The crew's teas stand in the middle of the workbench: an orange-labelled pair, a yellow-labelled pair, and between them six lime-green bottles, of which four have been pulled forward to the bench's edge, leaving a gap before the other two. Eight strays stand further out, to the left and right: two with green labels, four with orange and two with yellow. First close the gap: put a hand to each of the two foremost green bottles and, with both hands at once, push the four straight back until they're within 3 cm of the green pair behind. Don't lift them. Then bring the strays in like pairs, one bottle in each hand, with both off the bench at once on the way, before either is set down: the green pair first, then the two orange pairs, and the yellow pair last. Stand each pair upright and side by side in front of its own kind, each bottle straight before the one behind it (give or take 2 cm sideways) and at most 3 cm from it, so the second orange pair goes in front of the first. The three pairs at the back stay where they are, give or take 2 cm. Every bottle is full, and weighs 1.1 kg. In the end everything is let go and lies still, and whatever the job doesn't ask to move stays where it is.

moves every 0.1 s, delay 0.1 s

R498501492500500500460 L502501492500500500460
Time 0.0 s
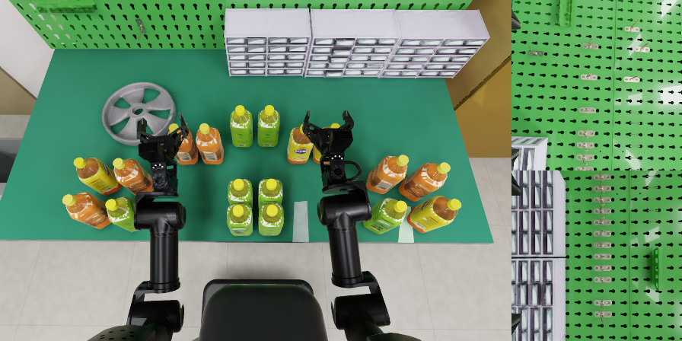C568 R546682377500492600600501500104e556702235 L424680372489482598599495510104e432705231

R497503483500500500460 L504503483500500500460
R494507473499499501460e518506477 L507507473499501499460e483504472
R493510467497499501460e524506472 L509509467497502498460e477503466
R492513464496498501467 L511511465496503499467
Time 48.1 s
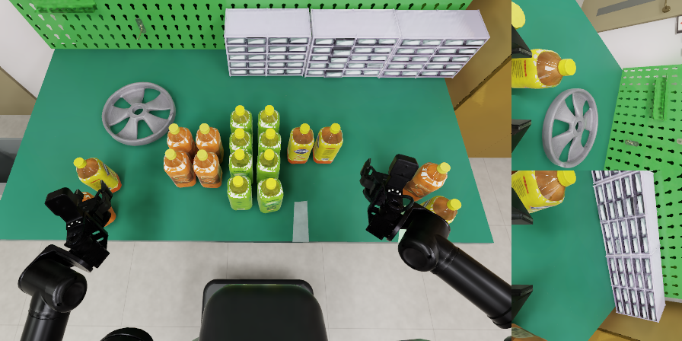C568 R586694333531549582594501465061e624652221 L376694316463542583591499541062e382675187

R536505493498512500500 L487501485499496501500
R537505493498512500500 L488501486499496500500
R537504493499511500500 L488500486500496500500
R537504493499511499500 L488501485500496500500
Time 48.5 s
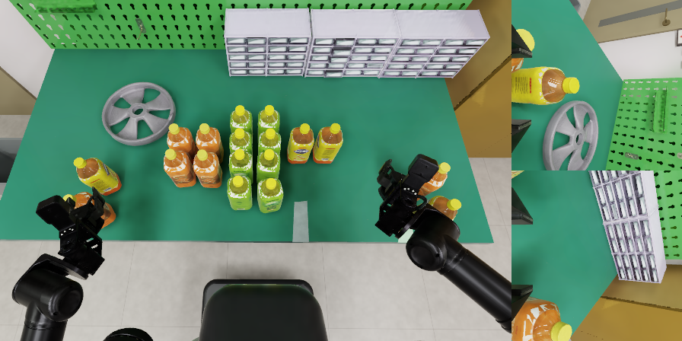C568 R601694331544549575586501449061e625649219 L371694310458542581589499546062e384675182

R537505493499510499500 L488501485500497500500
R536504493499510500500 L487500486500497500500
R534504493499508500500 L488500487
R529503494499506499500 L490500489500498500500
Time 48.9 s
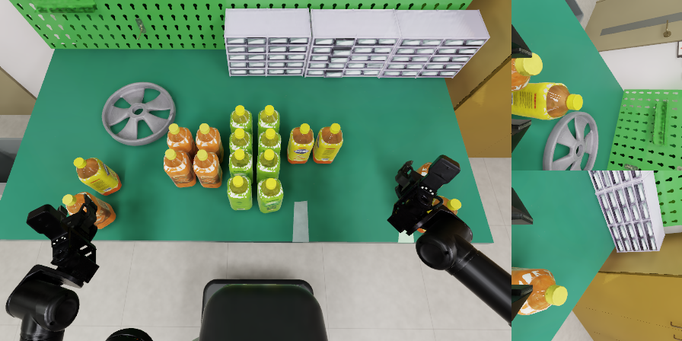C568 R615694329554549568578501437061e626645218 L366694305455542579587499550062e387675177

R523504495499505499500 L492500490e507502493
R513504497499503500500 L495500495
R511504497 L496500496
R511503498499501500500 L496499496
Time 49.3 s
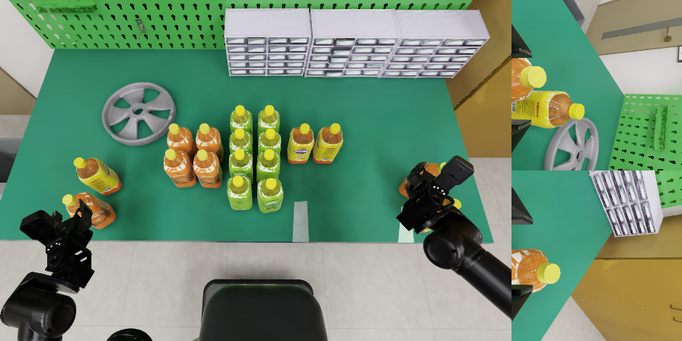C568 R622694327558549565574501433061e627641217 L364694302454542578586499551062e389675174

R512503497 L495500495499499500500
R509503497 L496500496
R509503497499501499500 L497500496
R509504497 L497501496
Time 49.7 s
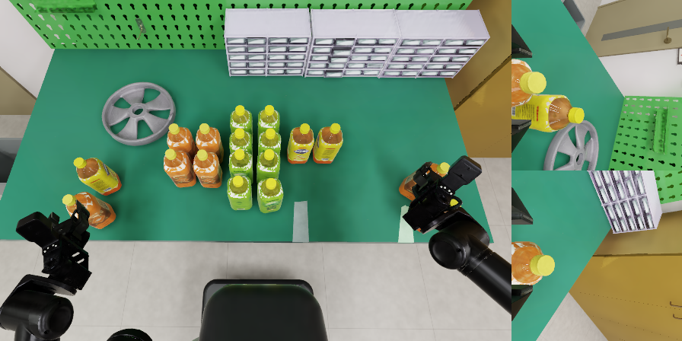C568 R626694327559549564573501432061e627638216 L362694301454542578586499552062e389674173

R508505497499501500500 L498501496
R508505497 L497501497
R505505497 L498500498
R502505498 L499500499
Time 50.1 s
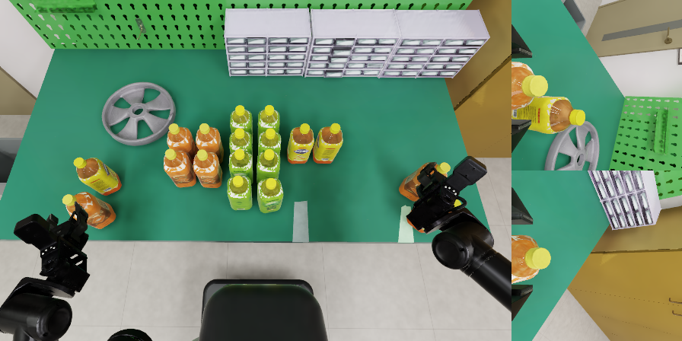C568 R629694327560549563572501431061e627637216 L362694300454543578586499551062e390674172

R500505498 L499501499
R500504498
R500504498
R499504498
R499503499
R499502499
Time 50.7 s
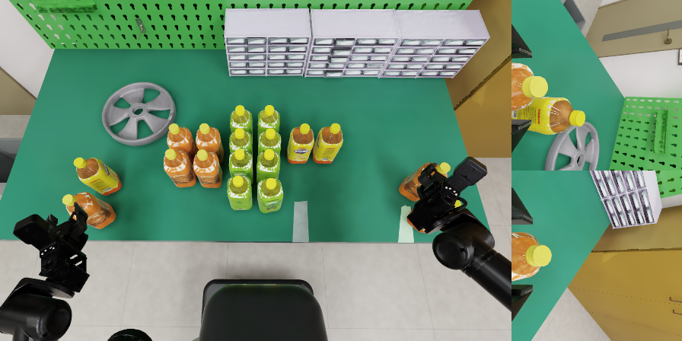C568 R630694326560549563572500431061e627636216 L361694300454543578586499552062e390674172

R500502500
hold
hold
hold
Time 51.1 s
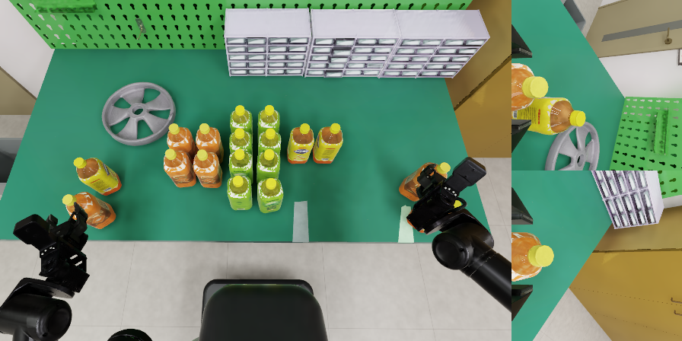C568 R630695326560550563572500431061e627637216 L361694299454543578586499552062e390674173

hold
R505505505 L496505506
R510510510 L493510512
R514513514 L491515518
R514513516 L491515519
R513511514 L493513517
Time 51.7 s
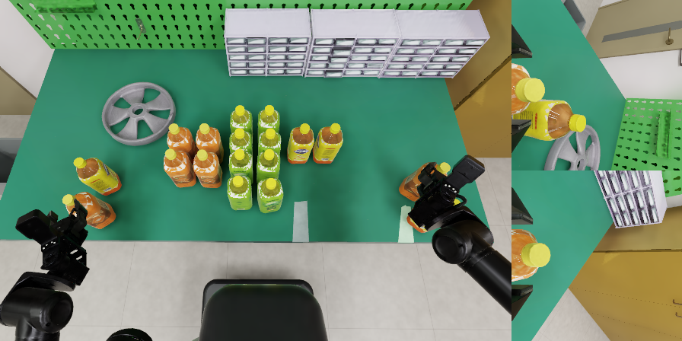C568 R633700330560550563573499431061e626643217 L358698304453543577585499552062e388675176

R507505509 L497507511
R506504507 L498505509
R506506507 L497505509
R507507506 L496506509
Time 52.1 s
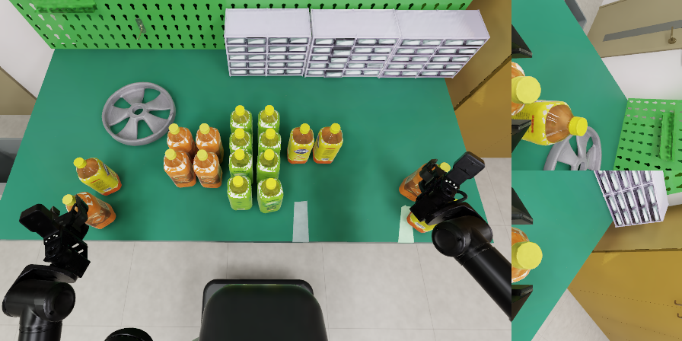C568 R637703334560550563572500431061e625649218 L356702308453543577585499552062e387677180

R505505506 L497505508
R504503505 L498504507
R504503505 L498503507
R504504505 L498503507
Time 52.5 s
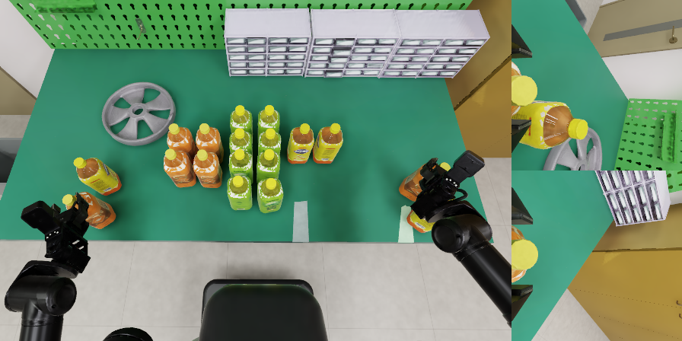C568 R639705336560550563572500431061e624652219 L354704310453543577585499552062e386677182

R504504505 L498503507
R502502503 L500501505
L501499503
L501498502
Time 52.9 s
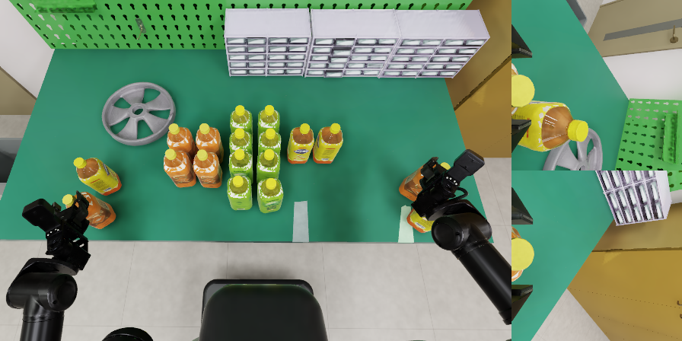C568 R640707337560550563572500431061e624653220 L353706312453543577585499552062e385678184

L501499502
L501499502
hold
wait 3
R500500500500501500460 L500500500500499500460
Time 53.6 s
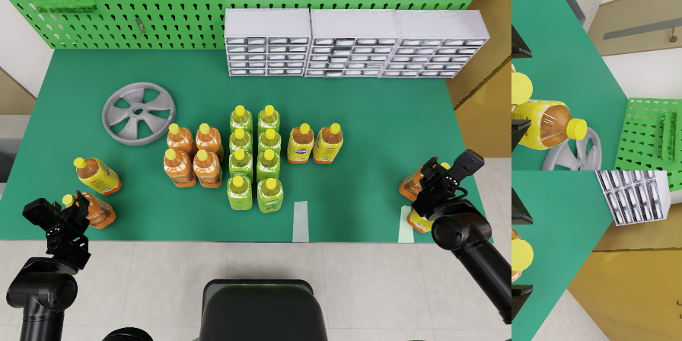C568 R640706337560550563572500431061e624653220 L353705312454543578586499552062e385678184

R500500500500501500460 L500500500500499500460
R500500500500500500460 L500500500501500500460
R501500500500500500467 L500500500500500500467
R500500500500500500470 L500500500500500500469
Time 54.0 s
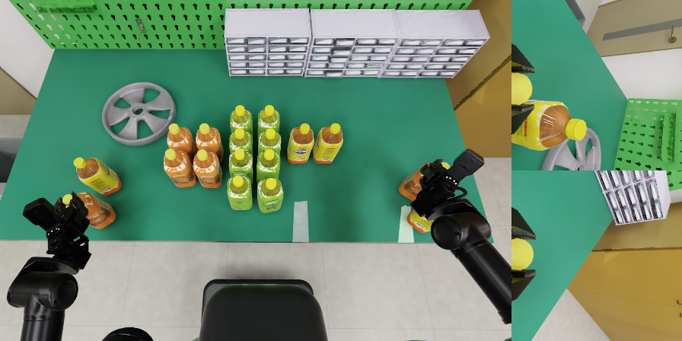C568 R640706337560550563572500431031e624654220 L353705312453542578585499552031e385678184

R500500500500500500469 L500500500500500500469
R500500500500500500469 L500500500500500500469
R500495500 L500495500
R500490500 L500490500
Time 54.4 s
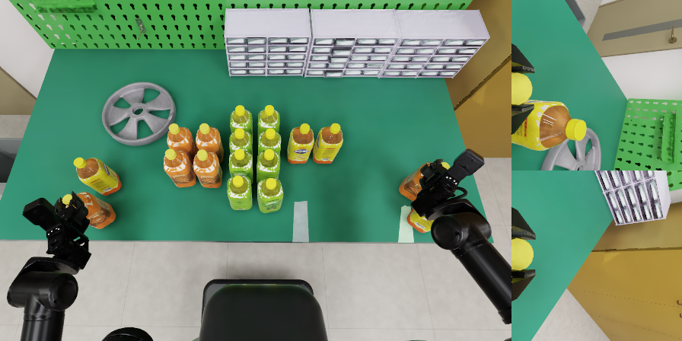C568 R640706337560550562572500431031e624653220 L353705312453543577585499552031e385678184

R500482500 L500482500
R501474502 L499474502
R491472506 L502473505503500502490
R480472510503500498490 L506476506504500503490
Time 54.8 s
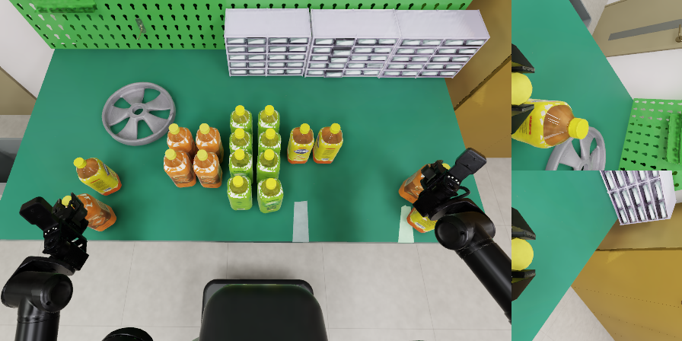C568 R639704335560552561572498430031e624651220 L354703311454546576585499552031e384677184

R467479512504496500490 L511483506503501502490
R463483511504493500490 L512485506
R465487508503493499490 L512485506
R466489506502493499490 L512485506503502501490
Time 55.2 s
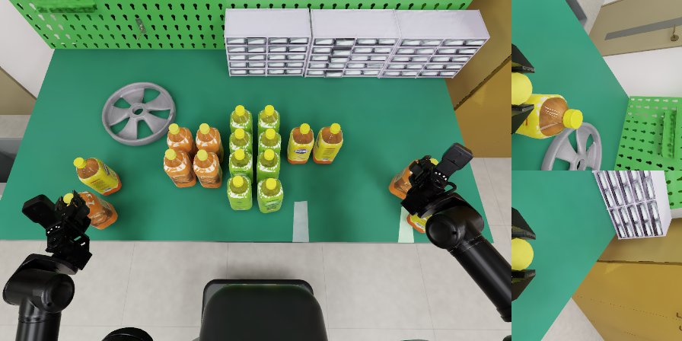C568 R626700338556552565576499435031e624653221 L358700312454545577585500552031e384677185

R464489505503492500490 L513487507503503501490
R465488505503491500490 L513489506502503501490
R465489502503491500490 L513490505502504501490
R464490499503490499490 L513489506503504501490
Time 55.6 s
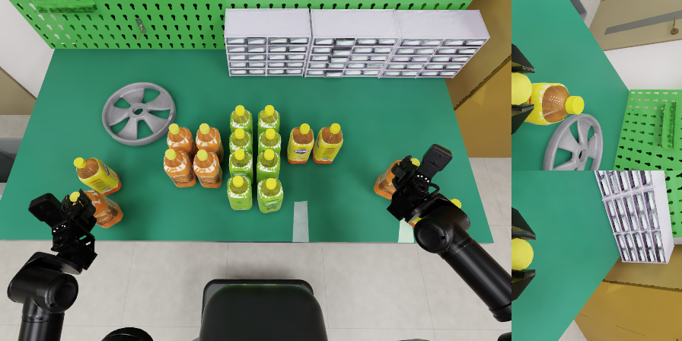C568 R612700338548552571583499444031e623654222 L363699313457545578587499549031e384677185

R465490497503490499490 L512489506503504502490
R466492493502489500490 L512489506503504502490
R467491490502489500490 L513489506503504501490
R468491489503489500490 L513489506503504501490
